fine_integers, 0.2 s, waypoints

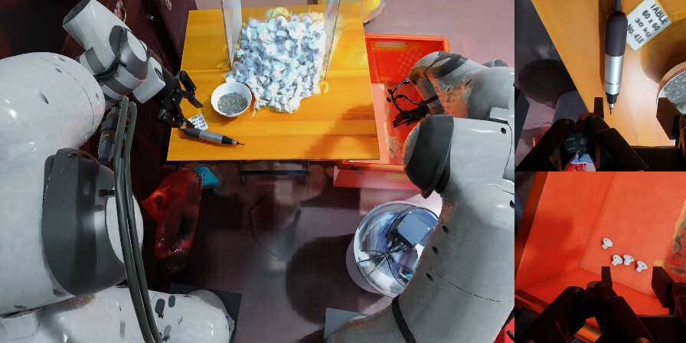R 670 -320 370, 15 33 -93, 38 -89 -26, 46. L 486 284 604, 1 -38 -92, 98 -16 7, 57. Camera 65 1 1310, 37 12 -92, 15 -99 -7
66985,-32001,37008,-27726,-5106,-2976,4552,48597,28381,60422,21568,18089,-3535,5677

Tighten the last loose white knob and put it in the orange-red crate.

67200,-32066,37685,-27686,-5289,-2694,4537,48153,28668,60824,21591,18468,-3437,5646
